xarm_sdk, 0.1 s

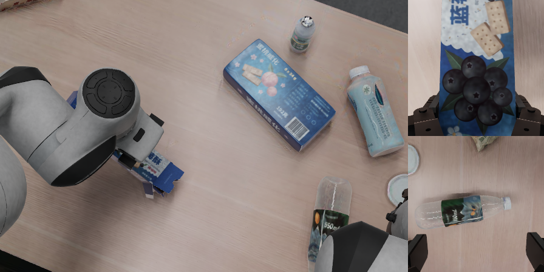R 321 -246 303, -2 1 -100, -100 -2 2, 85. L 376 243 116, 4 18 -98, -97 24 0, 50. Camera 151 -25 1252, 24 9 -97, 34 -94 0
right.set_servo_cartesian([320.8, -245.8, 303.3, 178.6, 0.3, -89.1])
right.set_gripper_position(849)
left.set_servo_cartesian([375.8, 242.7, 115.7, 179.7, 10.8, -103.8])
left.set_gripper_position(503)

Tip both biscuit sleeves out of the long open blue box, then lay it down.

left.set_servo_cartesian([376.7, 243.1, 117.9, 179.9, 11.8, -103.4])
left.set_gripper_position(102)
